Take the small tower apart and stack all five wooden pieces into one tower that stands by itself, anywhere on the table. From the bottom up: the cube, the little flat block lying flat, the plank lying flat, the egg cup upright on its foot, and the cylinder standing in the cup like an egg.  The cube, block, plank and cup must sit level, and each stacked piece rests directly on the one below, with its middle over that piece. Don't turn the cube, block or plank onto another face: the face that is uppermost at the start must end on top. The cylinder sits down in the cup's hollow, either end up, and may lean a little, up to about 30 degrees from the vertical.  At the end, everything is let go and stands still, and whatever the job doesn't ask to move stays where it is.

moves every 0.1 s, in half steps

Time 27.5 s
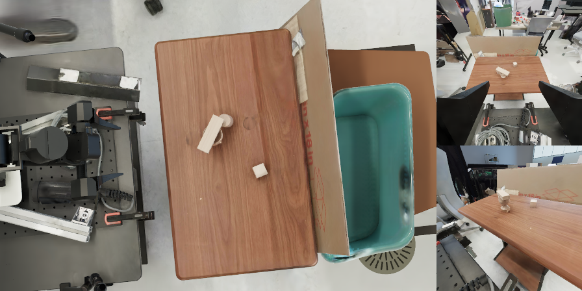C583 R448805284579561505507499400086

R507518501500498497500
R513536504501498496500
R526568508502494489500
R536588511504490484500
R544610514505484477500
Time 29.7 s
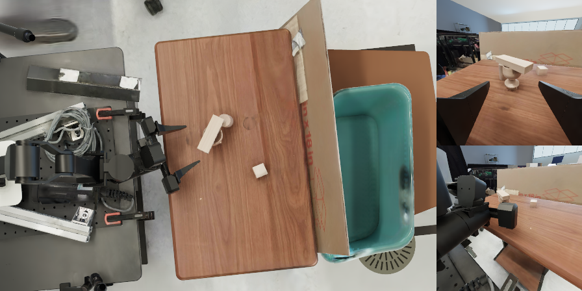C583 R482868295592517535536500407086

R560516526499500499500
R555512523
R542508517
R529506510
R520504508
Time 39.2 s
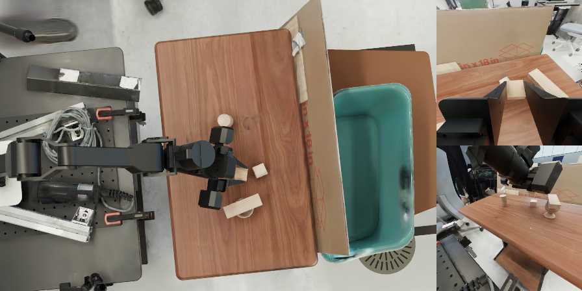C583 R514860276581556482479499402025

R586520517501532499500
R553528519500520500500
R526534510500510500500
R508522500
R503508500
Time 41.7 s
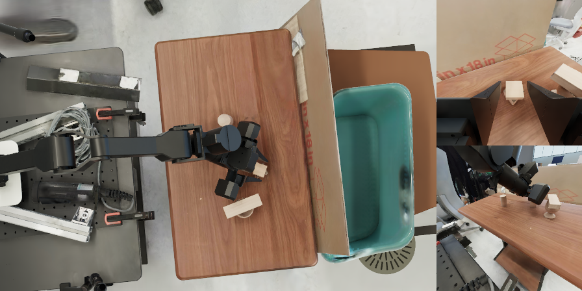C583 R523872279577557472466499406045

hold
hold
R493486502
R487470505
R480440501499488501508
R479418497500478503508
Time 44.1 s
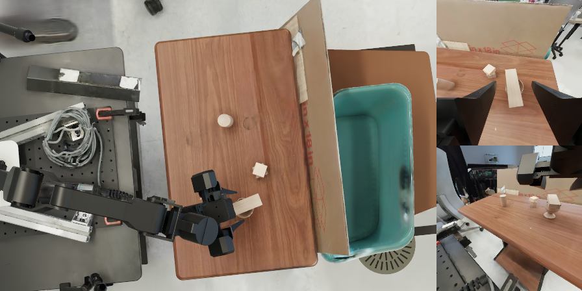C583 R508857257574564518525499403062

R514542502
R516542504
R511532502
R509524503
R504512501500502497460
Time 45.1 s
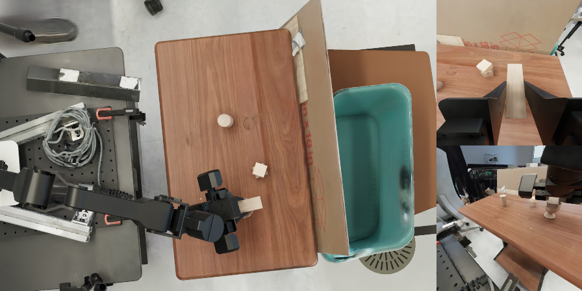C583 R511866258575564518525499403026

R500500500500500500494
R499500501500500500504
hold
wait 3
R503480503
R502464507500502500505
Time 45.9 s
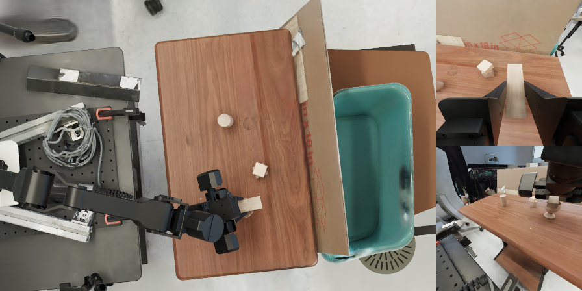C583 R511865258575564518525499403026

R521462542500514500500
R538472576501524499500
R546490597503530500500
R545500596503532500500
R532514562501522501500
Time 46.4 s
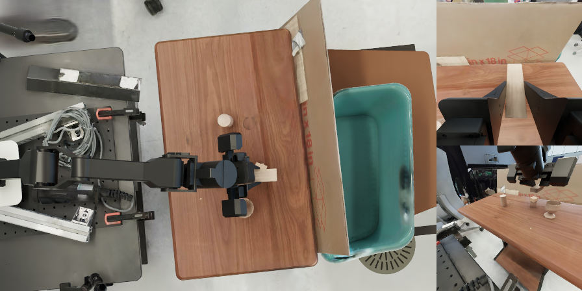C583 R520859277577563503504499400026

R518526533500512500500
R507520510
R502510504
R500498500
hold
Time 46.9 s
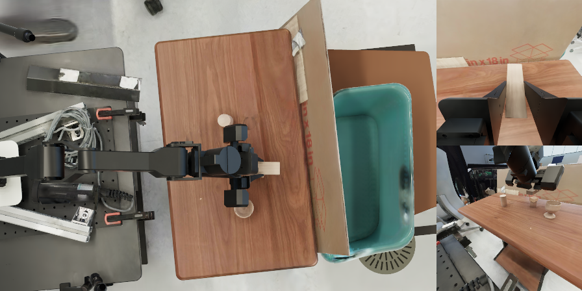C583 R521862280577563500501499400026

hold
hold
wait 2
R501512501
R503524500
R501530499
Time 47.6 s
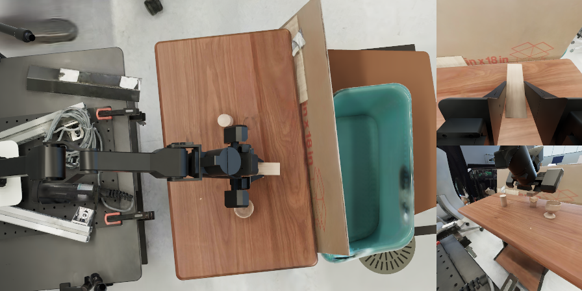C583 R522865280577563500501499400026

R500530500
R501518499
R501514499
R501508499
R499504499
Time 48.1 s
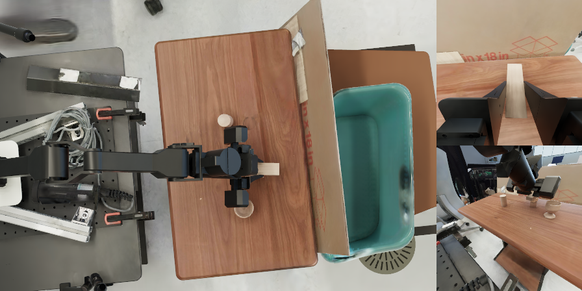C583 R522869280577563500501499400026

R499500499500500500521
R501500499500500500521
R501500499500500500512
hold
hold
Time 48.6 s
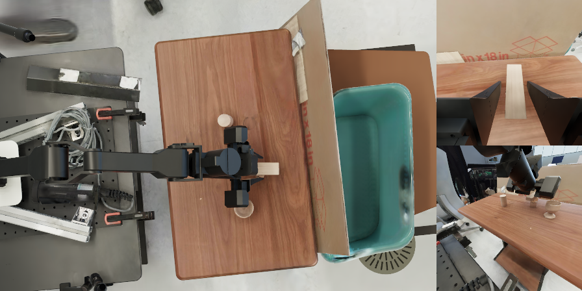C583 R522869280577563500501499400045

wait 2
R494486500
R489474500
R475462480499500499515
R463456460500500497515
R449468428498500493521
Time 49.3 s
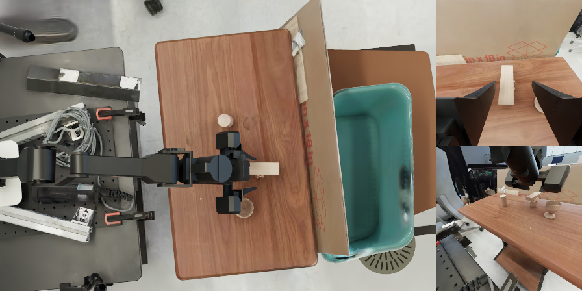C583 R517862276578563500500499400062

R444480407498502490513
R451494408500502492507
R462502421501500493500
R483516457
R501526482
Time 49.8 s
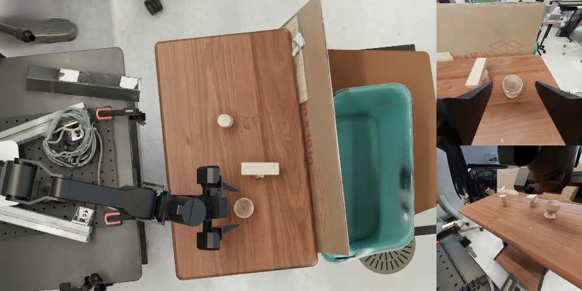C583 R507860256582558499500499400074

R506518500
R503506500
hold
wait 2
R507514498
R514530499
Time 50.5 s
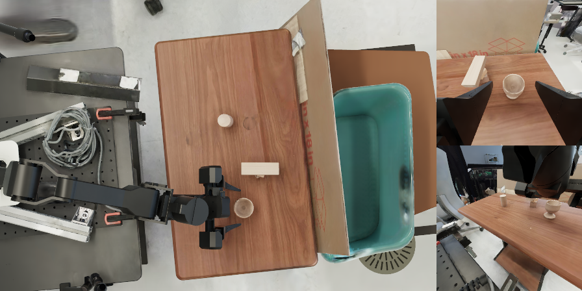C583 R509865257582558500500499400074

R517538497
R517540499499500499500
R514530499
R510520501
R506510500500500500463
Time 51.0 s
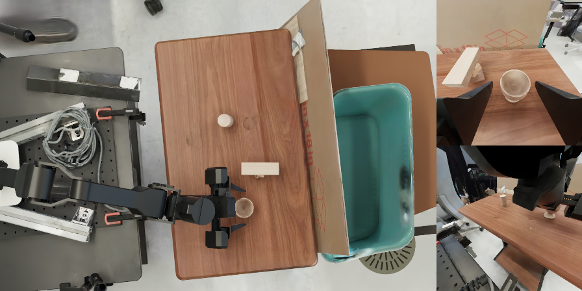C583 R512872257582557500500499400067

R503504500500500500463
R500500500500500500477
R500500500500500500494
R500498500500500500494
R500498500500500500494
R500500500500500500504
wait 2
R500480500500500500506
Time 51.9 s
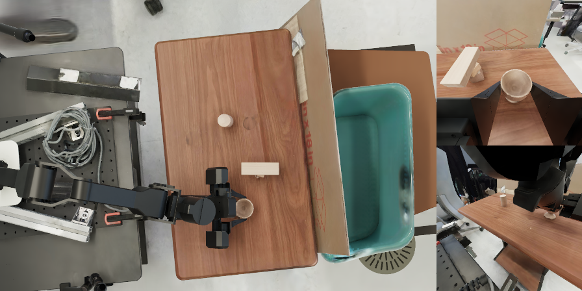C583 R512872257582557500500499400044

R500462500
R502424507
R503396514
R517392549500500497500
R531406578
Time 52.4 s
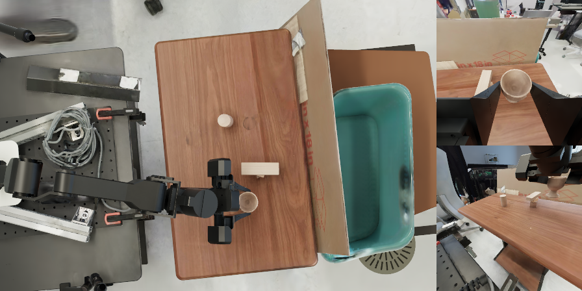C583 R514852263583556499500499400045

R539450602500498497500
R542482605
R529518568
R515532533
R506522505
